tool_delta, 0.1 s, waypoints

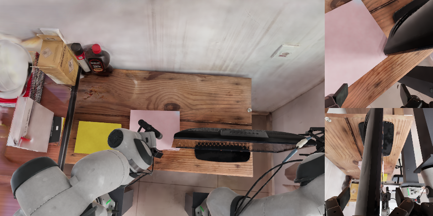R 582 1093 132, -82 57 8, -7 3 -100, 80. L -41 1228 136, 36 93 1, 75 -28 -60, 89. Camera 1401, 0 97 26, 100 0 0

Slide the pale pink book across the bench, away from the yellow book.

R500500500501500499501 L489492517508494486501
